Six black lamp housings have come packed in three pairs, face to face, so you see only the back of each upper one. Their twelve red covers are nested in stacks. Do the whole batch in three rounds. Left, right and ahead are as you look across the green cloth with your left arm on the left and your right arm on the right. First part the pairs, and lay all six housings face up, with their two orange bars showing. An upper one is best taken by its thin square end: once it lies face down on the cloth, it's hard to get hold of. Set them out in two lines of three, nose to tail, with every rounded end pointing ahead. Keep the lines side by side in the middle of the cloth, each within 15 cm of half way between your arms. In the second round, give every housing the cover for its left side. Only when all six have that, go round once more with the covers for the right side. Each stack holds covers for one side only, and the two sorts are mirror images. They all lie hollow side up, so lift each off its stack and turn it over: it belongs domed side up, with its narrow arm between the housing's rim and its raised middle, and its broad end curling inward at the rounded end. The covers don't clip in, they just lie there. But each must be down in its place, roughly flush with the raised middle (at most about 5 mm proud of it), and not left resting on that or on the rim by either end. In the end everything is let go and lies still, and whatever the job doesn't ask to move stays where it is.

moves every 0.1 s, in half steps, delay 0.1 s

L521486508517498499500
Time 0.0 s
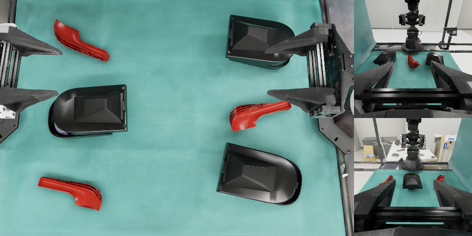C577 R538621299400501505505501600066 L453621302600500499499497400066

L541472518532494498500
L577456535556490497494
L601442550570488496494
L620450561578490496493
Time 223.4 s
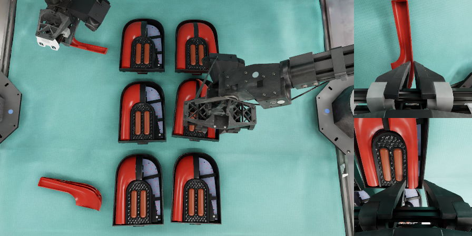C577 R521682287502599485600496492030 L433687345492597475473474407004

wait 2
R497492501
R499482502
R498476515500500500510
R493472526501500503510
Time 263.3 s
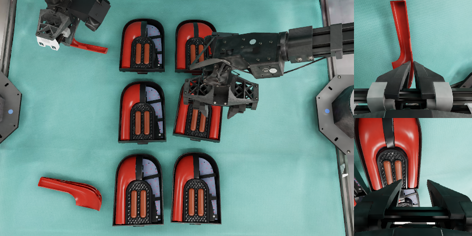C577 R524677295508597475599489487045 L433687345492597475473474407003

R500500504501500510500
hold
R498500496
R498500496
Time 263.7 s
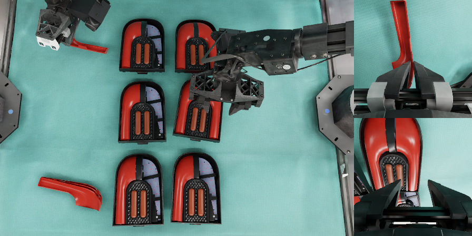C577 R524677297501597476599495486046 L433687345492597475473474407003

R498500496
R498500496
hold
R489484498502500515500 L516482496509508489497
R478468498505502531500 L536466491517514480497
R459446506512504554500 L564434476530528462497
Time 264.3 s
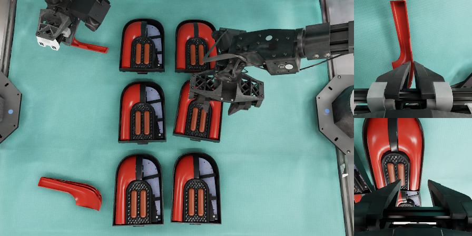C577 R523675297496597477599501486046 L435686346494597478470477407003

R448438508515506568500 L584412467537538450497
R438438516521508576500 L594406466545542445497
R436444524525512578500 L593412470548540445497
R438448528526512577500 L596424477549538446497
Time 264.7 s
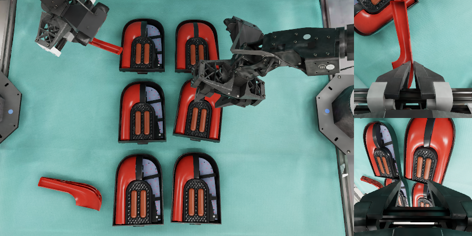C577 R514664301457589488589541482046 L449672341520598499449510415003

R443448528528512578500 L598432485554538446497
R453448520527508579500 L604440486554538446497
R459446510524504580500 L610442485555538444497
R475442487518494581500 L613446475552538445497
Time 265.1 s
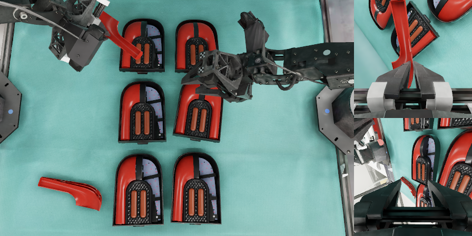C577 R506654307420560506559580486046 L467660338552583520442552437003

R490442470516488582500 L615450465550540444497
R508450456510482572500 L612456444545544445497
R522456445504478563500 L608460427543548444497
R519478458502484539500 L591462401536552445497
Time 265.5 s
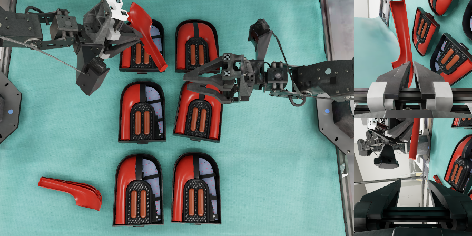C577 R506642303401516505515599495046 L486650330581553524454584471003

R510494471502490520500 L577462381530556443497
R503508483501494503500 L551468386519548453497
R500512488 L532474398511542462497
R499514490 L516486439505524477497
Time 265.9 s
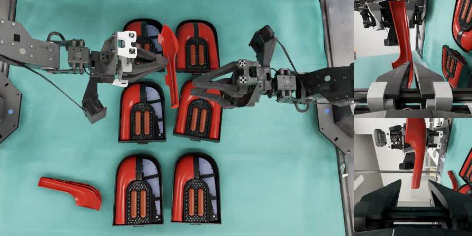C577 R508638300400502501502600496046 L498643312597523503477597498003

R501512491 L505496473501510491497
R500512493 L500502493
R498510492 L498504496
R498510492 L498504496
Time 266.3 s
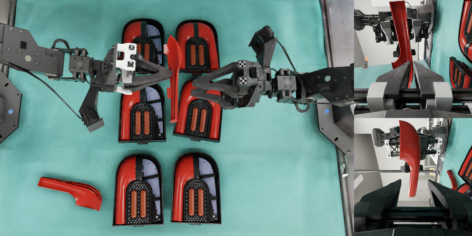C577 R508638299400502500502600496046 L500642307599516497484599501003

R499508495 L498504496
R499504497
hold
hold
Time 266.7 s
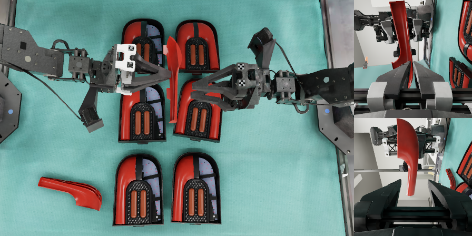C577 R508639299400503499503600496046 L499642306599516496484599500003

hold
hold
R484500495497498510494
R470500491492494516494
R453494488491494523494
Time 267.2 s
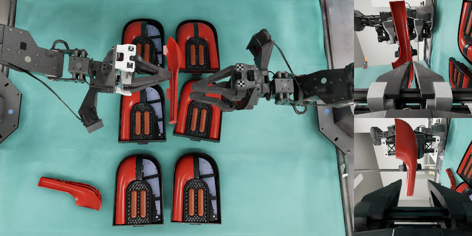C577 R507641298400501499502600495043 L499642306599516496484599500003

R442486488489494526500
R453486492493496519500
R468484495497498512500
R483484497499500506500
